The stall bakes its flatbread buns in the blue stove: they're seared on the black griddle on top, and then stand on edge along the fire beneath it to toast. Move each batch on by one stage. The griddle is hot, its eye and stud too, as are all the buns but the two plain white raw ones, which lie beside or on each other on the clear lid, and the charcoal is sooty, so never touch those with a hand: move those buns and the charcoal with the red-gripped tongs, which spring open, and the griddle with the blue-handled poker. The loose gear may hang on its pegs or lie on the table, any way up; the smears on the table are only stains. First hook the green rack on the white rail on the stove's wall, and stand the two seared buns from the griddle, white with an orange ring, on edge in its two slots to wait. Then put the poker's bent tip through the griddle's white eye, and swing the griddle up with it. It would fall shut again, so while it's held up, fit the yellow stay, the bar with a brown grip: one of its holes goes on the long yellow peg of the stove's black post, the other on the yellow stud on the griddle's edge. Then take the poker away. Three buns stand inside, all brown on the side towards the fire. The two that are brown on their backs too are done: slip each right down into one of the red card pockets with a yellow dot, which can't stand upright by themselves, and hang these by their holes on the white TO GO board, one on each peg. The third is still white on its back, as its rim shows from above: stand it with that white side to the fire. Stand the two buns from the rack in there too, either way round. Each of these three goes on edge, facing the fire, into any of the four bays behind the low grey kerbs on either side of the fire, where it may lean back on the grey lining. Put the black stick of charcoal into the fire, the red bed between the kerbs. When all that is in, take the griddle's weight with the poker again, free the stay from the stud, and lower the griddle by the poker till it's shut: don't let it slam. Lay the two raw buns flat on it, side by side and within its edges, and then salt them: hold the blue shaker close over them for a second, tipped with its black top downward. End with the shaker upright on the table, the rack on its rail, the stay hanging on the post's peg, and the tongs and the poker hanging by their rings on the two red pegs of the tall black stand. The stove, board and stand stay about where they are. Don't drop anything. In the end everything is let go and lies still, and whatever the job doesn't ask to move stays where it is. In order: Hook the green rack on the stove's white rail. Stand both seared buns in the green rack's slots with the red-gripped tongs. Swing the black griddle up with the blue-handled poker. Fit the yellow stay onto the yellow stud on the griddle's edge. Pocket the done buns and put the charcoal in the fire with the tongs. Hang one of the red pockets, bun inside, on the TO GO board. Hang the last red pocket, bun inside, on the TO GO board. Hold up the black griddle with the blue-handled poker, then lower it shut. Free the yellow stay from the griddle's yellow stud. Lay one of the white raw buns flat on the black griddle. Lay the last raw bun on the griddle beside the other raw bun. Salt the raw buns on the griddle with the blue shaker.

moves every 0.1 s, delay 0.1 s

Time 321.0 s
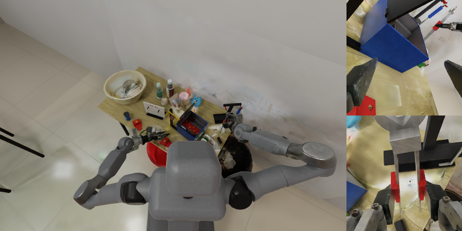C559 R594785403496579561600499507038e644673298 L487786384590525536542428445084e385748276

L498509500506513513500
L498508501506513512500e492484530
L499508501506513512500e493483530
L498509501507514513500
L499508500507514513500
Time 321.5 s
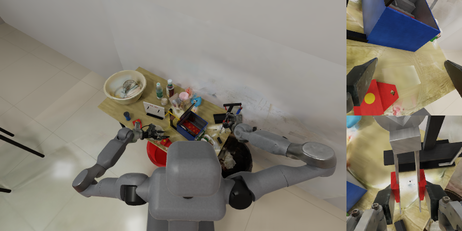C559 R594785403496579561600499507038e644673298 L487791383589543518541445427084e382743289

L499507501507513512500
L501506500506513512500e499487526
L500506500506513512500e499485528
L498506499507514513500
L498506500506513513500
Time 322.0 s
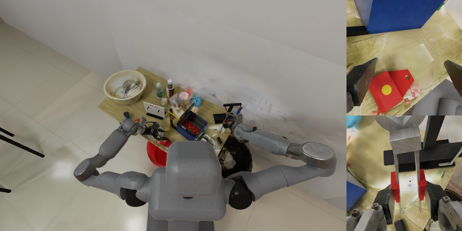C559 R594785403496579561600499507038e644673298 L486796382579561504532464412084e383738302

L501504500506513512500
L501504500506514512500
L501504499506514513500e504486526
L501504499507514512500e504484525
L499504498507514513500
